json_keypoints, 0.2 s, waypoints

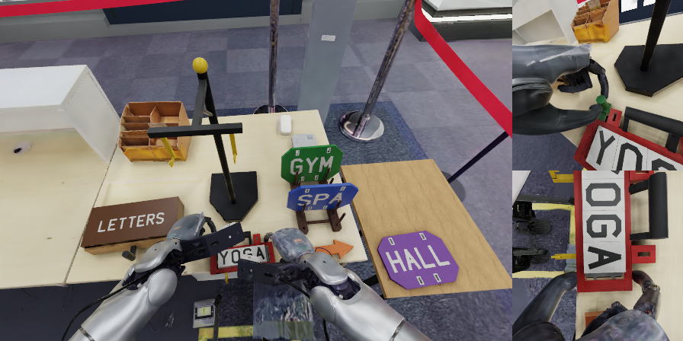R 391 -58 10, 1 32 -95, 100 6 3, 52, tips 72 90 130, 64 162 132, 38 110 68, 21 117 74, -1 120 70. L 439 86 36, 3 -40 -92, -98 -17 4, 12, tips 54 -119 125, 41 -140 134, 17 -115 74, -1 -124 83, -22 -128 77. Camera 227 -36 638, 58 0 -82, -4 -100 -3
{"right": {"points": [390.0, -96.3, 123.6, 354.9, -60.1, 9.0, 426.7, -55.7, 10.9], "thumb": [72.4, 90.1, 130.3], "index": [64.4, 162.0, 131.9], "middle": [37.6, 110.2, 68.0], "ring": [20.6, 116.6, 74.0], "little": [-0.9, 119.9, 69.7]}, "left": {"points": [435.6, 133.9, 145.8, 423.2, 83.4, 36.4, 455.2, 88.9, 35.1], "thumb": [53.8, -118.5, 124.9], "index": [41.5, -139.6, 134.4], "middle": [16.9, -115.4, 74.2], "ring": [-0.8, -124.4, 83.4], "little": [-22.3, -127.9, 77.2]}}

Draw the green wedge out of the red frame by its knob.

{"right": {"points": [389.9, -96.4, 123.5, 376.6, -58.8, 9.4, 404.7, -57.1, 10.2], "thumb": [72.4, 89.6, 130.5], "index": [64.3, 161.8, 131.9]}, "left": {"points": [446.3, 135.1, 146.7, 440.5, 85.7, 37.0, 460.2, 89.1, 36.3], "thumb": [53.8, -118.4, 125.0], "index": [41.3, -138.8, 134.1]}}
